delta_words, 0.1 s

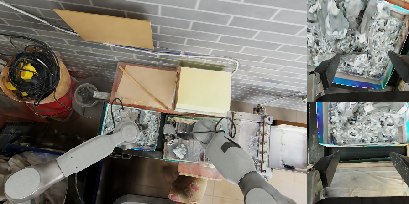R 55 1148 61, -46 88 6, 17 3 98, 77. L -76 1141 77, 8 99 9, 97 -10 20, 74. Camera 1253, 0 98 18, 100 0 0

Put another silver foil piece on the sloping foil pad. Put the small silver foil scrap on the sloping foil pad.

R left 22 down 3 near 5 ccw 3 tipleft 1 close 6 L left 11 down 1 away 13 tipnear 1 ccw 5 open 1
